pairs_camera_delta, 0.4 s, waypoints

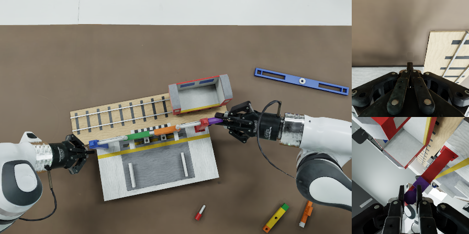R 128 6 716, -92 -15 37, 8 83 55, 19. L -292 121 828, 46 5 89, -18 -97 15, 0. Camera 873, 1 -15 -99

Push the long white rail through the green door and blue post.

R: position x=+0 y=+0 z=+0 grip=-19 | L: position x=+7 y=-6 z=-3 rotation rx=+0.4 ry=+1.0 rz=-1.0
